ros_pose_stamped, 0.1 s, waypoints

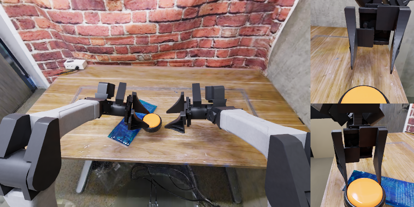R 414 -46 141, 11 98 -18, 99 -12 -2, 74. L 427 44 122, 4 -98 -18, -100 -4 3, 66. Camera 51 -4 616, 69 2 -73, 3 -100 0
right_pose: {position: {x: 0.4138, y: -0.0463, z: 0.1409}, orientation: {x: -0.578, y: -0.506, z: -0.473, w: 0.431}}
right_gripper: {position: 0.0739}
left_pose: {position: {x: 0.4271, y: 0.0440, z: 0.1222}, orientation: {x: 0.561, y: -0.524, z: 0.455, w: 0.451}}
left_gripper: {position: 0.0664}

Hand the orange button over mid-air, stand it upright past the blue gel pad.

right_pose: {position: {x: 0.4182, y: -0.0176, z: 0.1316}, orientation: {x: -0.587, y: -0.496, z: -0.481, w: 0.422}}
left_pose: {position: {x: 0.4271, y: 0.0440, z: 0.1222}, orientation: {x: 0.562, y: -0.523, z: 0.458, w: 0.447}}
left_gripper: {position: 0.0258}
